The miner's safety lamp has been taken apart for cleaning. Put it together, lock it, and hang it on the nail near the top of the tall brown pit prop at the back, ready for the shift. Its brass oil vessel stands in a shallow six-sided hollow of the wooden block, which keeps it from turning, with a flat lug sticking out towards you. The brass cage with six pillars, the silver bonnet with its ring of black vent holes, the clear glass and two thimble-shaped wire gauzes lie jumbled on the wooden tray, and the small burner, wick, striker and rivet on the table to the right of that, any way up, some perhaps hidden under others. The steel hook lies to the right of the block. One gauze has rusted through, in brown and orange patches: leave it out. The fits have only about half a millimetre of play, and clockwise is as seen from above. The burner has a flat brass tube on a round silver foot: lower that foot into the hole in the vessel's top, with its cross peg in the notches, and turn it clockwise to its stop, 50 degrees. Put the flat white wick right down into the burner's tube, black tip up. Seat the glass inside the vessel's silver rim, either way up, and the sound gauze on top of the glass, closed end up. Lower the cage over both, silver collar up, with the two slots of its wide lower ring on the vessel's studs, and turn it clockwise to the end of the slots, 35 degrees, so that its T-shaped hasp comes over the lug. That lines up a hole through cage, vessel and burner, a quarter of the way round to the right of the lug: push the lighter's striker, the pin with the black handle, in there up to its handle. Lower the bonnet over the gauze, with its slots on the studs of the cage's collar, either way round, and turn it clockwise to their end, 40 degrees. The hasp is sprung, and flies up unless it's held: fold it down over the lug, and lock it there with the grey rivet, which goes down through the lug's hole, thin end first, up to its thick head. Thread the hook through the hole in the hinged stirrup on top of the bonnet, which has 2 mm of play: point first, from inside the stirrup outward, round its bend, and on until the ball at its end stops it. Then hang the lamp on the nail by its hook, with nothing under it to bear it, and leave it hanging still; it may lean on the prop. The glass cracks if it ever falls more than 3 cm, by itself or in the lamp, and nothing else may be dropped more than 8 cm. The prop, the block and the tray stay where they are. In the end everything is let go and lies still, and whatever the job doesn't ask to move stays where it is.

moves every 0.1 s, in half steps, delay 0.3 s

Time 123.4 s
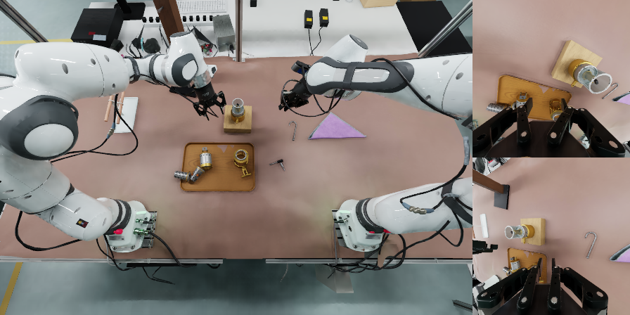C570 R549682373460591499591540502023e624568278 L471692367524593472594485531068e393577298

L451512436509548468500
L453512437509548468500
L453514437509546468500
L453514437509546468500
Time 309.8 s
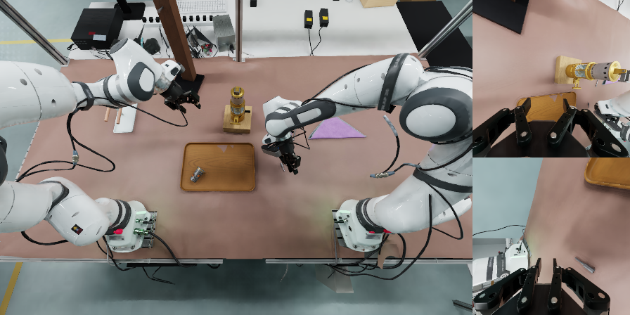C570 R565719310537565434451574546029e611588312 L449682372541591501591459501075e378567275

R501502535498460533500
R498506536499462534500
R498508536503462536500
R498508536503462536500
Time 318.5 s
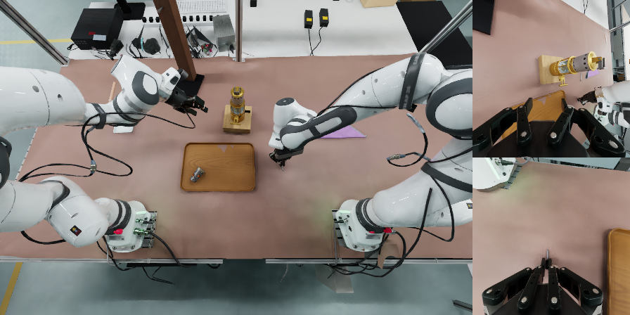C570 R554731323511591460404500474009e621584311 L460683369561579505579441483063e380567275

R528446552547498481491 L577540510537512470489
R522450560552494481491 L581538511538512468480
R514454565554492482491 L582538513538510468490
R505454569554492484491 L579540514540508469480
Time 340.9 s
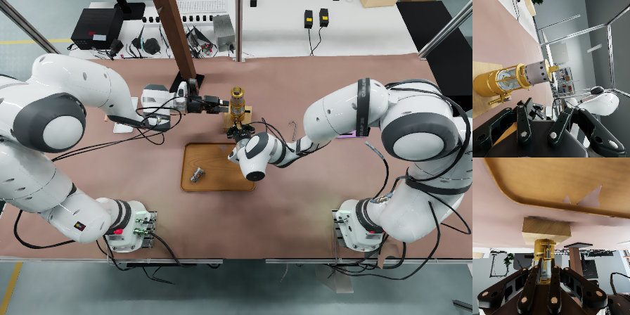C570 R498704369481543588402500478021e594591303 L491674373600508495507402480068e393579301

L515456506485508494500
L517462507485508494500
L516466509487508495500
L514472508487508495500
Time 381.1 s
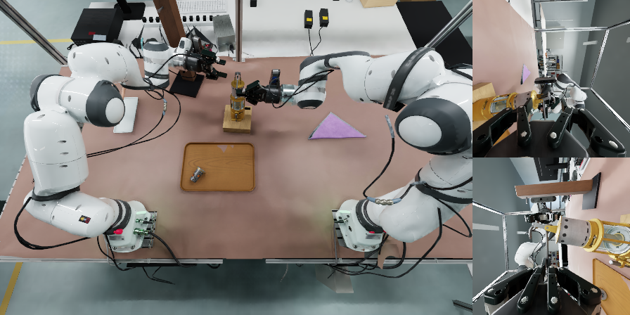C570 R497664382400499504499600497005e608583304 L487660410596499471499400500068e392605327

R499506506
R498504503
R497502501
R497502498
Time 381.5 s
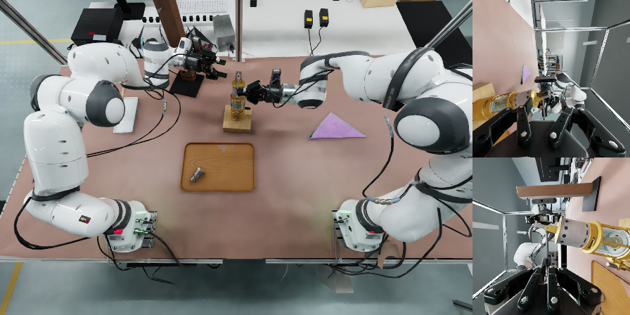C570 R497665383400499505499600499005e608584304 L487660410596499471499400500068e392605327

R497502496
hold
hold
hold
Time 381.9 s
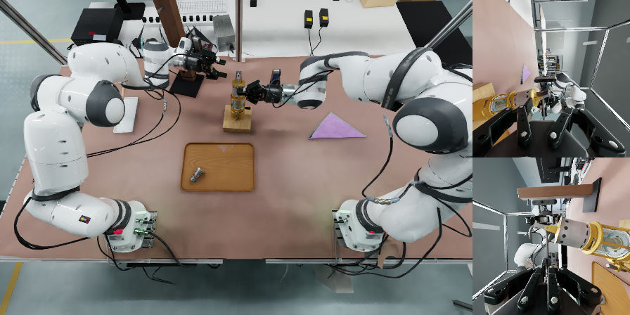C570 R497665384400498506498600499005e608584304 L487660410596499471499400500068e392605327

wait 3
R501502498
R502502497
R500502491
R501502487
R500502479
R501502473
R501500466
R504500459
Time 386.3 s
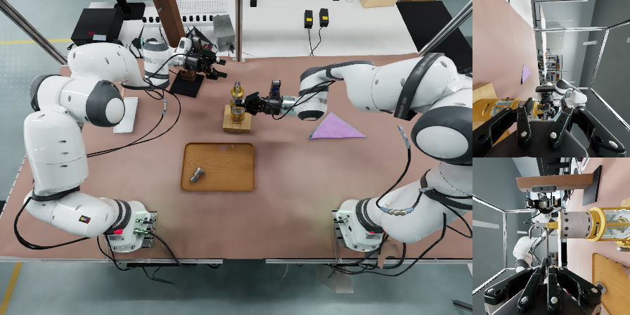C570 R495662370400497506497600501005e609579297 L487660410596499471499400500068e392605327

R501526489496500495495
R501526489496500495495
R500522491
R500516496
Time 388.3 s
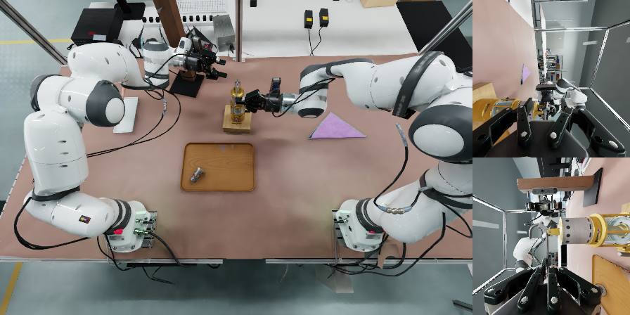C570 R496664372400499506499600500005e609579298 L487660410596499471499400500068e392605327

R505498498499490502495
R505500496497490501495
R505500498498490499495
R507500504498490499495
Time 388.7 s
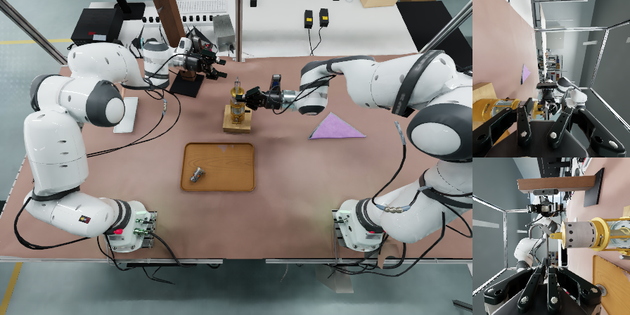C570 R496663374400499505499600500005e609580299 L487660410596499471499400500068e392605327

R506500510500492500495
R503502511499492502495
R502504508499494502495
R502506508499494502495
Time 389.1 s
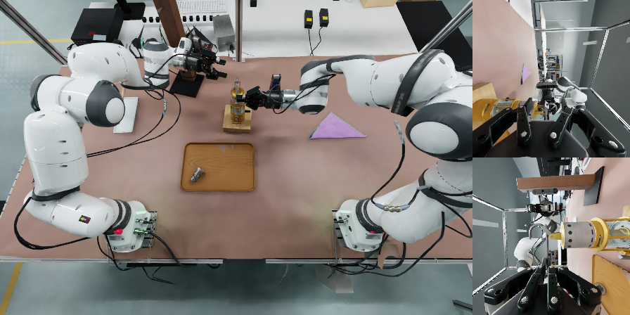C570 R497663374400499503499600499005e609580299 L487660410596499471499400500068e392605327

R504504505498494499495
R503502502500494500495
R503498499500494500495
R503498499500494500495
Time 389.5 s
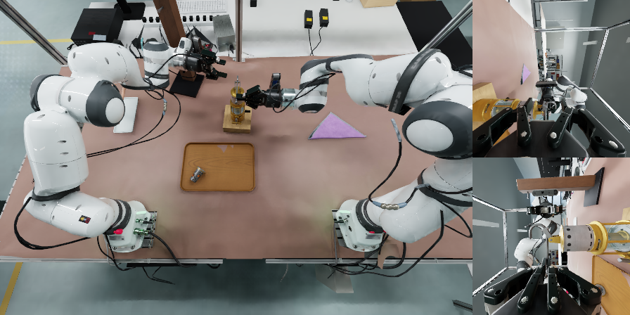C570 R497664376400499503499600499005e609581301 L487660410596499471499400500068e392605327

R504498497500494500495
R504500497500494500495
hold
hold
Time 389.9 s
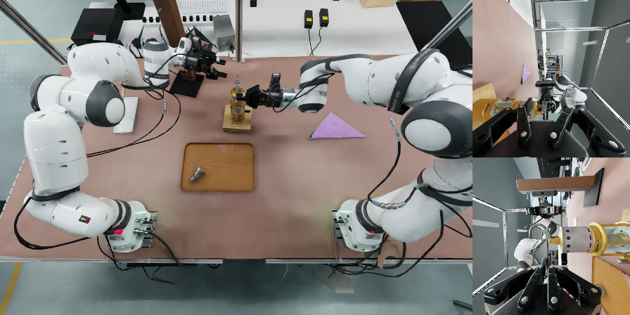C570 R497664376400499503499600500005e609581301 L487660410596499471499400500068e392605327

hold
hold
hold
hold
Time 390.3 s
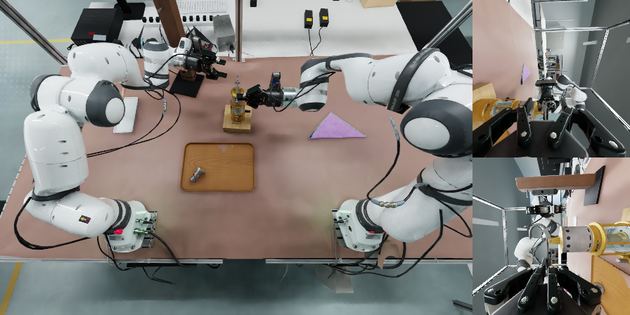C570 R497664376400499500499600499005e609582302 L487660410596499471499400500068e392605327

hold
R499502502499500497495
R500504504500502496495
R500506509
R500508512
R501510514
R500512516
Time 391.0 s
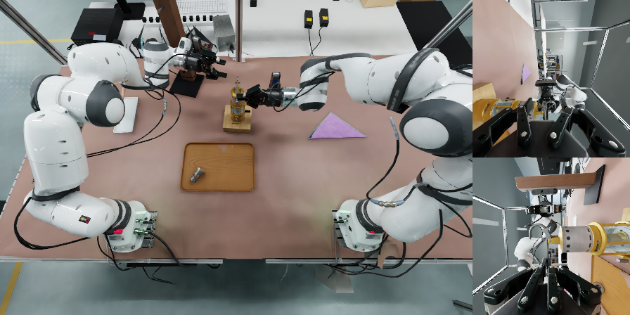C570 R497664376400499500499600499005e609582302 L487660410596499471499400500068e392605327

R501512514
R500512512
R500510509
R501508507
R500508512
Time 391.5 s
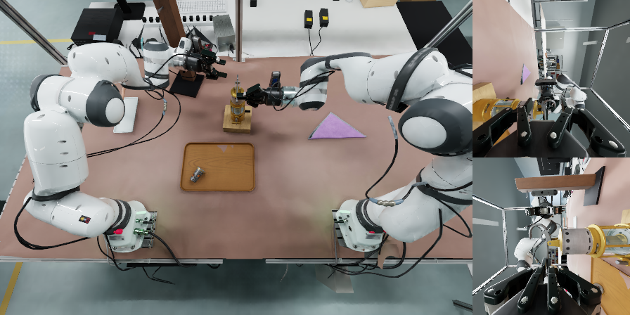C570 R497664377400499500499600499005e609582303 L487660410596499471499400500068e392605327

R500506516
R500506521
R501506523
R501506519
R499506518
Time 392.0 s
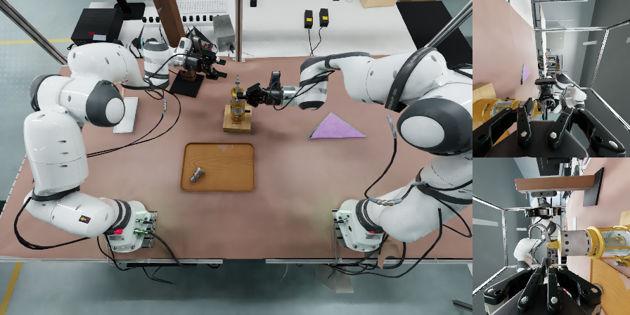C570 R497665378400499500499600499005e608583303 L487660410596499471499400500068e392605327

R499506518
R499506518
R499506518
R499506513
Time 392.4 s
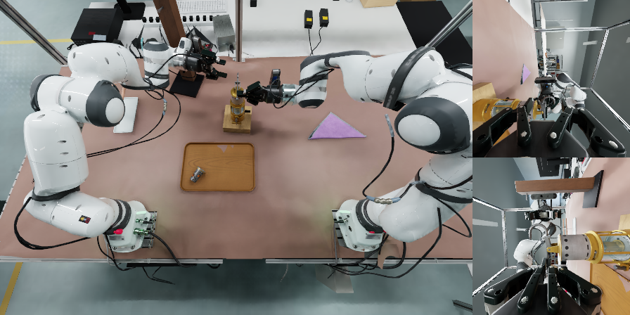C570 R497665381400500501500600499005e608584304 L487660410596499471499400500068e392605327

R499506511
R501506507
R500504504
R500504504
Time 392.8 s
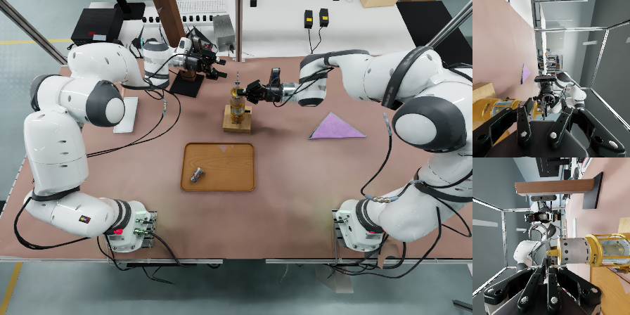C570 R497665383400500501500600499005e608584305 L487660410596499471499400500068e392605327

R501504503
R501504503
hold
hold
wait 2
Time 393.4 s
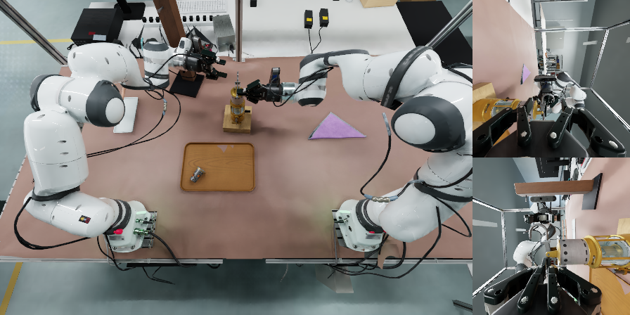C570 R498666383400500501500600499005e608584305 L487660410596499471499400500068e392605327

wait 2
L509504489500490500500
L517506477497480501500
L530508471497482501500
L540504461501486503500
L544496458503492502500
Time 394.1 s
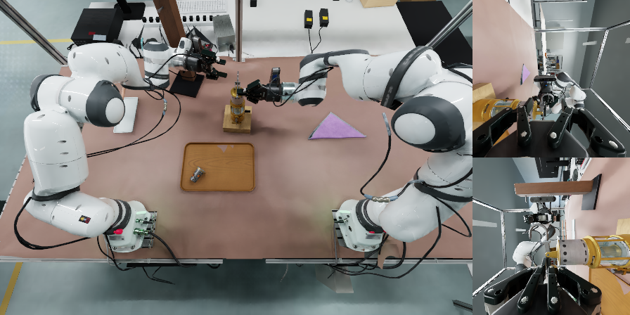C570 R498666383400501501501600499005e608584305 L488661411596498473498400501068e393604327

L541494463505492503500
L526494473505494503500
L515498481505494503500
L505498487505494503500
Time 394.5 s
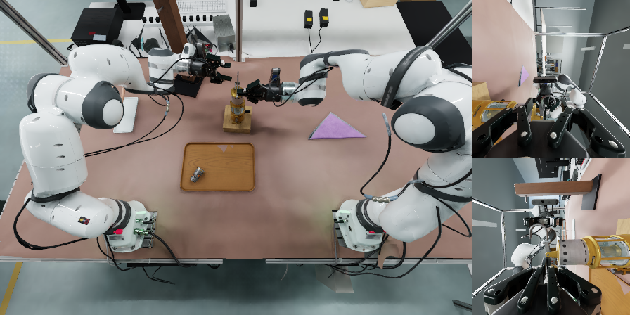C570 R498666383400501501501600499005e608584305 L495661406597497476498400503068e395602324

L500498491505494503500
L500498491505494503500
L507498488505494503500
L514498483505494503500
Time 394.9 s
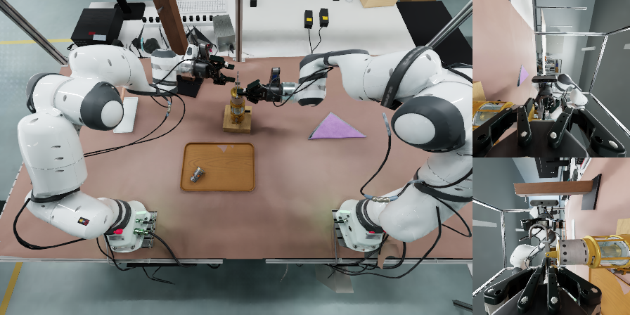C570 R498666383400501501501600499005e608584305 L497661405597497477498400503068e396601323

L514498483505494503500
L517498482506496501500
L515496481506496501500
L514498483507494504500
L513498484507494504500
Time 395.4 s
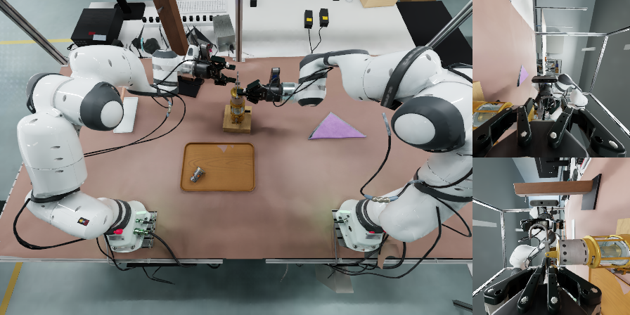C570 R498666383400501501501600499005e608584305 L498661404597497477498400503068e396600323

L514498483505494503500
L510496483505496503500
L506498485505496503500
L502498488505494503494
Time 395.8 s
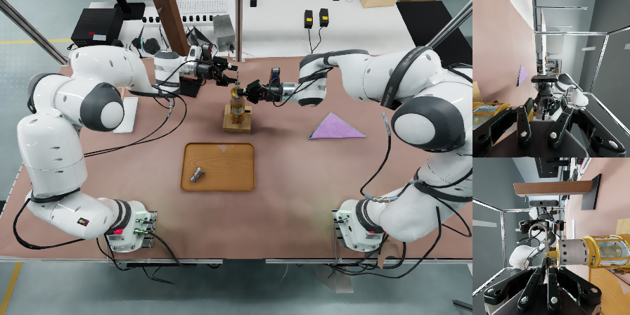C570 R498666383400501501501600499005e608584305 L500661403597498477498400503068e397600322

L501498489505494503494
L501498489505494503486
L500496488505496503492
L499496490503498502460
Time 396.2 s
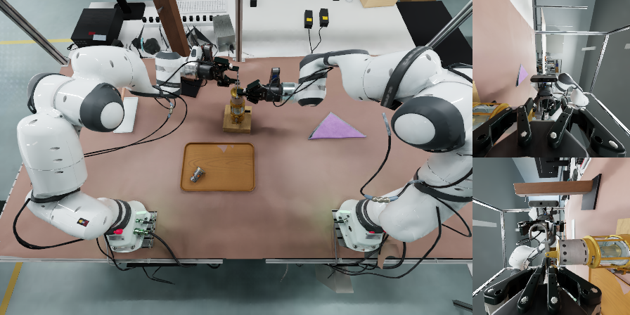C570 R498666383400501501501600499005e608584305 L501661402597498477498400503062e397599322

L498498495502498501460
L498502499500500500460
L501498498501502498460
L503498499501502498460
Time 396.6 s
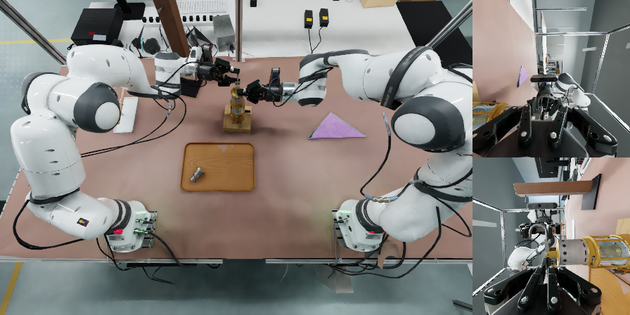C570 R497666383400501501501600500005e608584305 L501661401598499479500400501048e397597320

L503498499501502498460
hold
hold
hold
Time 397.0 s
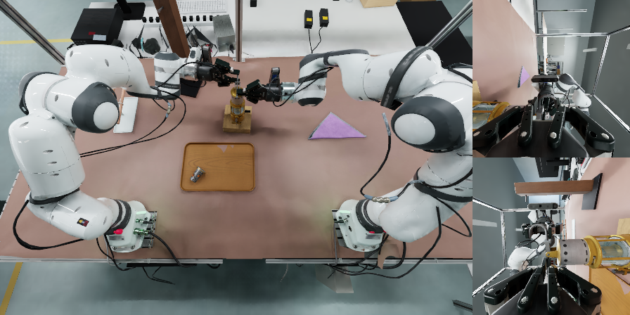C570 R497666383400501501501600500005e608584305 L501661401598500480500400501044e396597320

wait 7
R502500501498500499516
R502500501498500499516
R500500500498500499516
R499498497 L499506506
R497500496 L496508507
R497500496 L496508507
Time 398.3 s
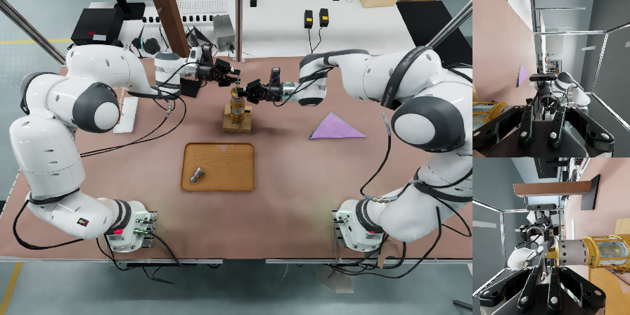C570 R498666384400501501501600499019e608584305 L502660400598498478498400500044e396597320

R497500496 L496508507
R497500496 L496508507
R497500496 L496508507
R497500496 L497506505
R497500496 L499504506
R497500496 L499502506
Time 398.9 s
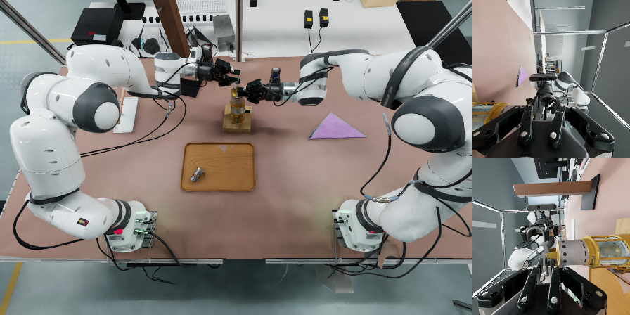C570 R498666384400501501501600498021e608584305 L502660400598498478498400500044e396597320

hold
R509498496
R521496496
R542496491
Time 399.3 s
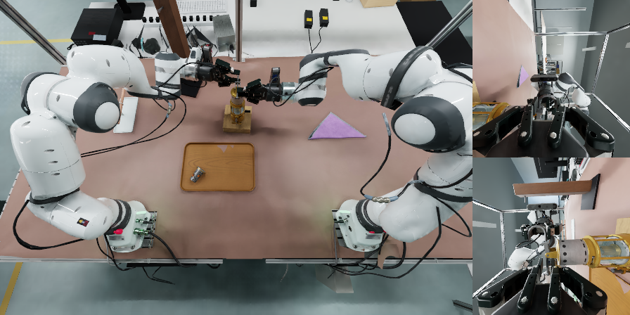C570 R498666383400501501501600498021e608584305 L501661401598499479499400501044e396597320

R563496485
R589494480
R606492479
R587490480
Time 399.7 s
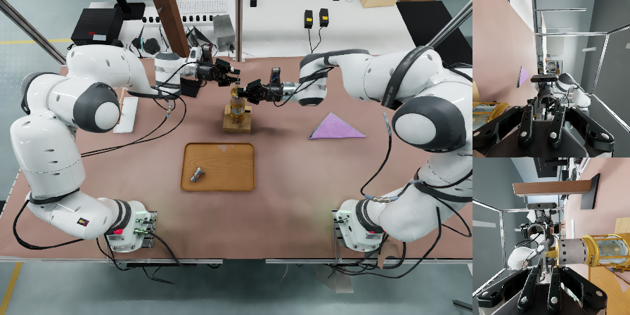C570 R499666383400502501502600498021e608584305 L501661401598499479499400501044e396597320

R582482479504500505500 L501500498513502501490
R579478477506500506500 L500500500528502499490
R577478476506500506500 L500498504530502500490
R575478480504500505500 L501500507529502502490
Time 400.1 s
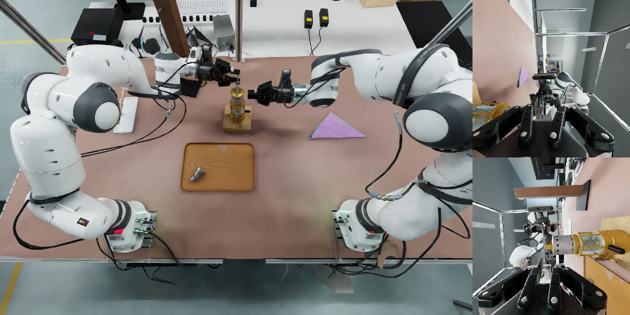C570 R512668382400503501503600497021e613581303 L501661401598499479499400500044e396597320

R555478483504500505500 L500498509524504502490
R535476487504500505500 L500498512521504503490
R517478489504500505500 L501496514521504503490
R509478489504498505500 L502498517521504503490
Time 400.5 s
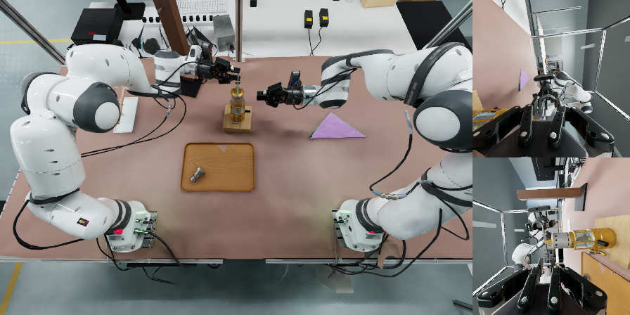C570 R520668380400503501503600497021e616579302 L502660403598500480498400491044e396597320

R508480490504498505500 L501496519524504502490
R508480490504500505500 L501494519524504502490
R508484493505500503500 L502492517527504501490
R509488496 L502492513527504501490
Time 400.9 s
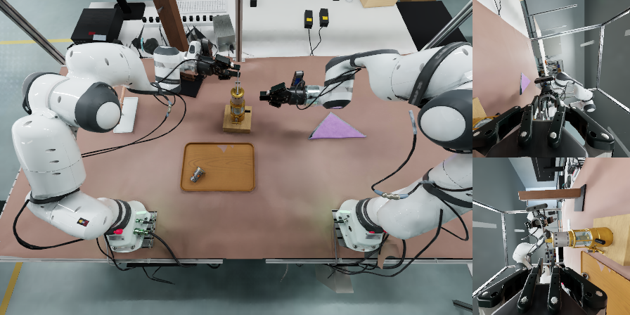C570 R522667380400503501503600497021e617578301 L502658406598502480498401483044e397598321

R507492499 L501490507529502502490
R504496500 L502490501531502501490
L499482493542502503490
L500474484550502505490
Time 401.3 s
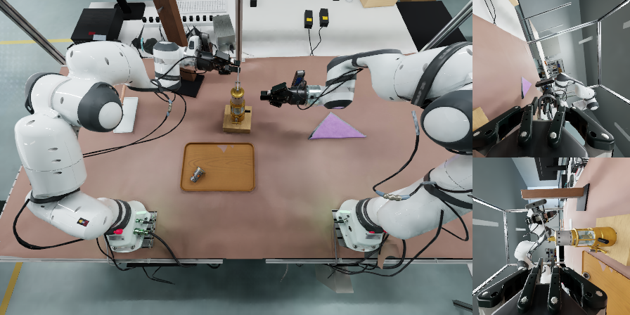C570 R523665379400501501501600500021e618578300 L502655409598503480497404472044e397599321

R499504502 L498468474556500506490
R499504502 L499464465560498508490
R499504502 L497468452559496510490
R499502502 L493472443559494510490
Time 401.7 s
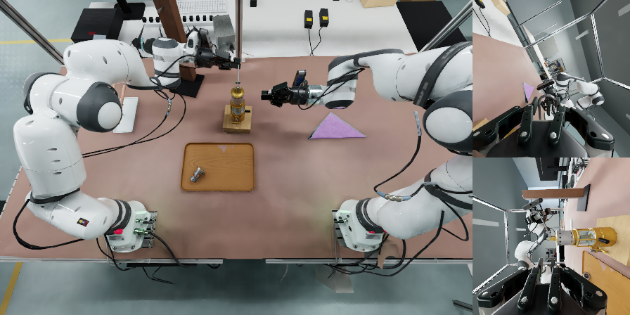C570 R524665378400501501501600500021e618577299 L502652411598505481496410457044e397598320

R499502502 L490476440556492510490
R499502502 L489478437556492510490
R498502503 L487480436554490509490
R498502503 L487484436552490508490
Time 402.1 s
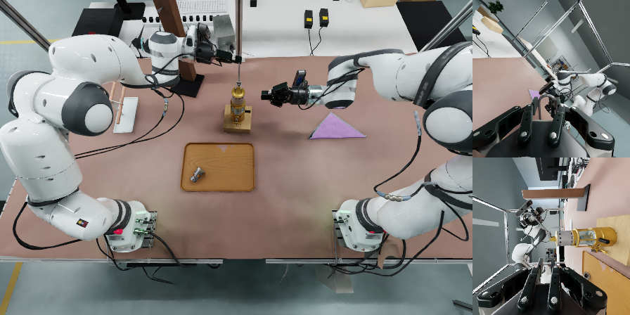C570 R524665378400501501501600500021e618577299 L503647408598512486500425434044e396591314

R498502503 L489486437551488508490
R498502503 L489490437548486504490
R498502503 L491492438545484505490
R496502503 L491496438544484504490
